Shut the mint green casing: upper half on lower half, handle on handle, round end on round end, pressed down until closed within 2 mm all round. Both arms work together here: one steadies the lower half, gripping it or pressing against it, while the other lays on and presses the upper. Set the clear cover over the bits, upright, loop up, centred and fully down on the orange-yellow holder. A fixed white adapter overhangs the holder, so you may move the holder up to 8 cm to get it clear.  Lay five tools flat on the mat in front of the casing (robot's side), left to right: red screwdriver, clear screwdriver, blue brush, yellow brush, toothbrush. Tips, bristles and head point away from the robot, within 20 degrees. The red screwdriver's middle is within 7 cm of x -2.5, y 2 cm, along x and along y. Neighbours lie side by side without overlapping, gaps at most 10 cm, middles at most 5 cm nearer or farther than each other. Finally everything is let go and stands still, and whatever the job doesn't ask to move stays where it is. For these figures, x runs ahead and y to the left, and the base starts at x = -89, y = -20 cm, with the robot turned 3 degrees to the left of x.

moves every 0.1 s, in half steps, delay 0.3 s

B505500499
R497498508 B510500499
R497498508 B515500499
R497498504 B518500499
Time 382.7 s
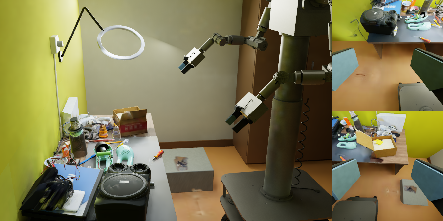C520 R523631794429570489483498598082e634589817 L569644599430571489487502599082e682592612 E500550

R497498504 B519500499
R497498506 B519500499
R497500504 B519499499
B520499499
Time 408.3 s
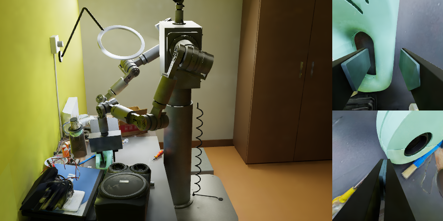C520 R418711689520572433404499471000e452624761 L429708646506598518599491513045e479639598 E500550

R489412583e544588615 L523462507491456487495e498516518
R488404595504500502540e524548597 L532474518492448485500
R483410583502502502540 L542476523490442485500
R485418569500502502540 L549486529488440483500
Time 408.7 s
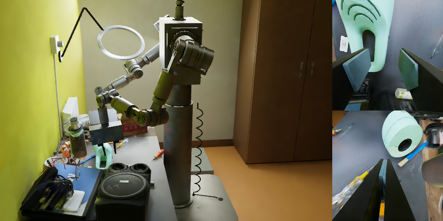C520 R417697702522571433405501470000e455630775 L433697645509598516593486534041e480636601 E500550

R487426561500500502528 L553494532488440483500
R491448545500500502511 L555498534490440483500e521510530
R493466529 L557500534490440481500e520510522
R497482514e500500500 L555502530488440483500
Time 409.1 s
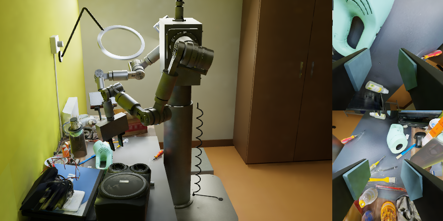C520 R414678717521572434405500470057e457634789 L442693650515598511565482574041e483638610 E500550

R498498504e503502492 L557504534490440483500
L561506535490440481500e533512526
L561508535488440481500e530512517
L557510532488442483500
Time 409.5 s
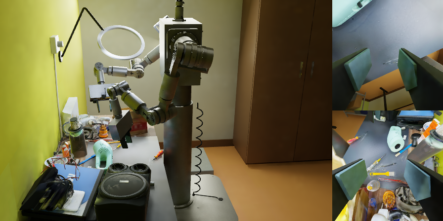C520 R412672722519572433404499471059e456633793 L454693657523597512520483597041e490641617 E500550

L560510537488440483500
L560512537488440483500
L560516537490440483500e545512509
L560522537490440481500e544514499
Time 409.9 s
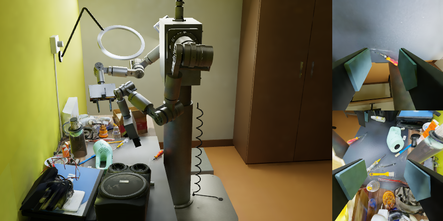C520 R412672722519572433404499471059e456633793 L467695664529594515471494595041e499643624 E500550

L559528530488442481500
L553530532490446485500
L547534529491454487500
L534528518493468489500e526508487
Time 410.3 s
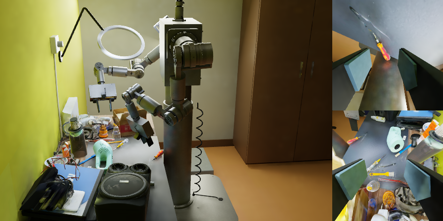C520 R412672722519572433404499471059e456633793 L479700671533592522430508571041e510645628 E500550

L523520513497478492500e510510479
L510512503498490498500
L502504498
hold
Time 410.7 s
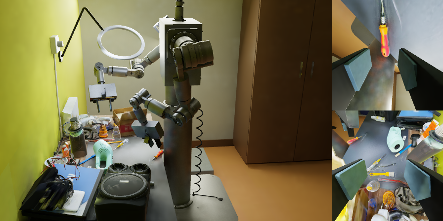C520 R412672722519572433404499471059e456633793 L486705676533591527414517548041e517646629 E500550

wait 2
L506514505500502500500
L513526509500504500500
L515532510e487508474
L515536512500504498500e481510468
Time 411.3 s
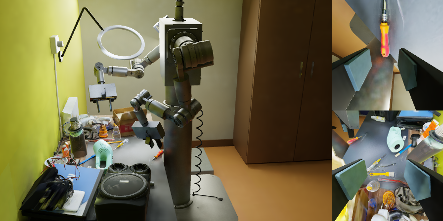C520 R412672722519572433404499471059e456633793 L487707677533591527414517548041e517647627 E500550

L510532503
L508524503
L508518505
L506514503e488506479
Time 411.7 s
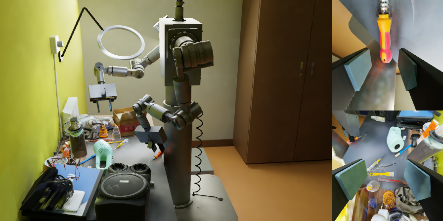C520 R412672722519572433404499471059e456633793 L491714678534590525415518550041e516648623 E500550

L504508500500500500471e486506478
L500504496498500502471
L500502500500500500485
L498502500500500500491
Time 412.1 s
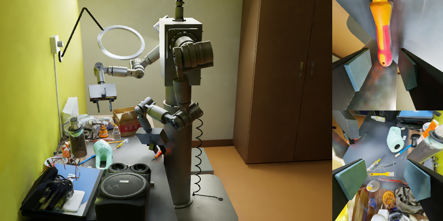C520 R412672722519572433404499471059e456633793 L492717679535590526416518550026e515648622 E500550

L500502500500500500491
L500500500500500500491
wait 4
L496486498
L494468495
L487462489500504500490
L478458482500508500490
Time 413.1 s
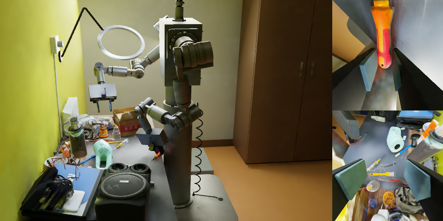C520 R412672722519572433404499471059e456633793 L492715679534590525415518550021e514648621 E500550

L470466463500526502490e444496476
L464478446502542502490e427492466
L454488423500550502490
L451492412498558500490
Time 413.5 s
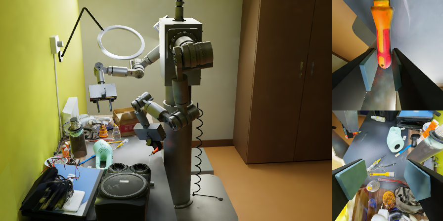C520 R412672722519572433404499471059e456633793 L488706675537590522421518558021e508647619 E500550

L449496410498558502490
L449498412500558502490
L458508423500552500490
L465516436498546502490
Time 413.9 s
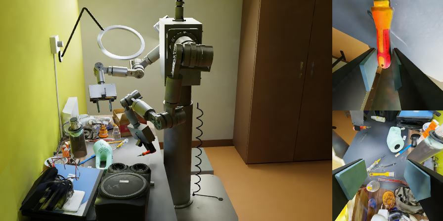C520 R412672722519572433404499471059e456633792 L478704657542590505453518586021e493643611 E500550

L478524461498530502490e495498506
L488532481500516500490e512506517
L500538496502506498490
L502538500
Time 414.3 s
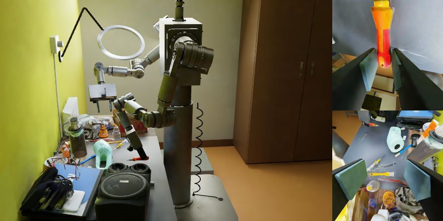C520 R412672722519572433404499471059e456633792 L470707643541591489485519597021e485640607 E500550

L502528498
L500520500
L500510500498500500519e509504513
L500502500498500500519e509504511
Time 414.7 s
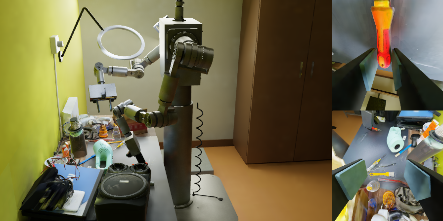C520 R412672722519572433404499471059e456633792 L471714642542590489488518598021e486641609 E500550

L502502504502500500509
hold
hold
hold
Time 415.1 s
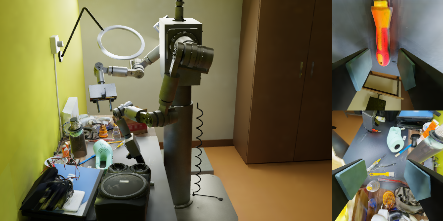C520 R412672722519572433404499471059e456633792 L471716643541590488488519598039e487641610 E500550

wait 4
L500482500
L500464500
L499460492
L498458484
L494462463
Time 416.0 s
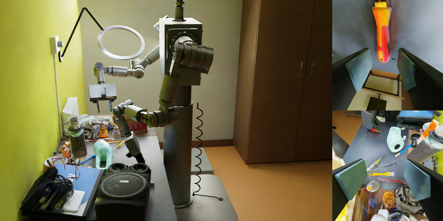C520 R412672722519572433404499471059e456633792 L470712643541591488489518598039e487641609 E500550

L492464443
L489464432e508506463
L487464430e508504463
L491472449
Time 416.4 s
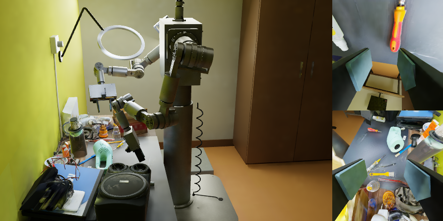C520 R412672722519572433404499471059e456633793 L470703635541590488488518598039e488642604 E500550

L494482463
L498492482
L498500496
hold
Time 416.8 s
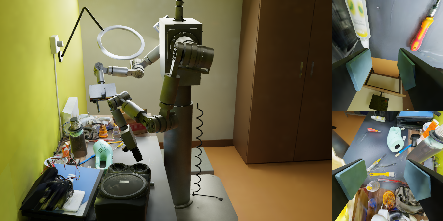C520 R412672722519572433404499471059e456633793 L468696623541590488488518598039e489642597 E500550

hold
B501495498
B501490497
B500485496
B500482496
B500481495
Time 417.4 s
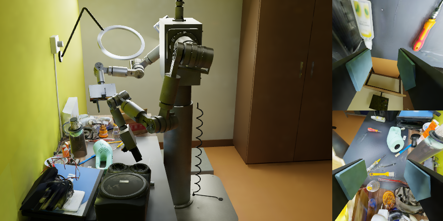C520 R412672722519572433404499471059e456633794 L468696623541590488488519597039e488642597 E500550

B500481495
B499481495
B499481495
B499482495
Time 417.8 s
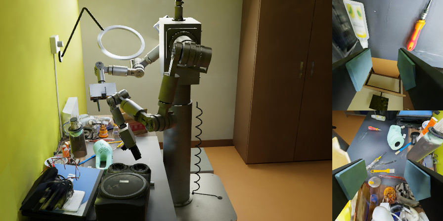C520 R412672728519572433404499472059e456633798 L467696628541590488489519598039e487642601 E500550

B499482495
B499482495
B498481495
B498481495
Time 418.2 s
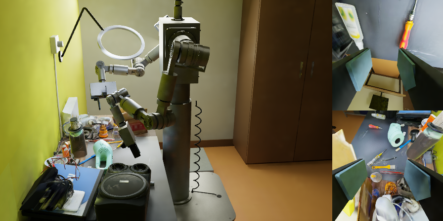C520 R411672734518572433404499473059e456633804 L465696633541590487490519598039e486642607 E500550

B498481495
B498481495
B498482495
B499482495
